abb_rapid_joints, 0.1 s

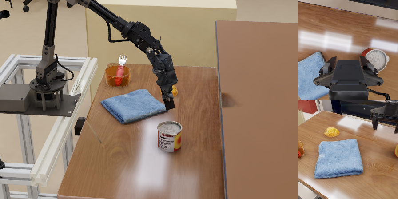R joints -16 12 19 11 46 -31, 345 -76 93, 27 4 -96, 15 -99 0, 51. Camera 362 -1241 748, -5 87 -49, 100 6 0
MoveAbsJ [-16.1,11.7,18.6,11.2,46.4,-31.1], vmax, fine, tool0;
g_MoveTo 51.0;

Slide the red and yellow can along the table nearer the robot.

MoveAbsJ [-19.2,15.6,14.5,11.1,45.4,-30.3], vmax, fine, tool0;
